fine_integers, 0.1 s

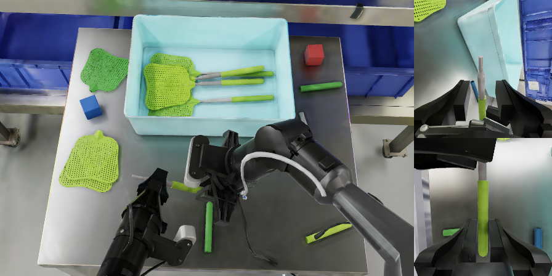R 252 -4 99, -2 46 -89, 99 -10 -7, 12. L 256 75 116, 87 -20 -44, 38 -28 88, 34. Camera 16 9 842, 41 -2 -91, 2 -100 3
25244,-401,9948,-20478,-18251,-4157,1177,25633,7550,11588,18152,11846,9372,3368

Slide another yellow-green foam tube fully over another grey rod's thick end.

25244,-401,9948,-20478,-18251,-4157,0,25402,7754,11779,18113,11887,9388,3438
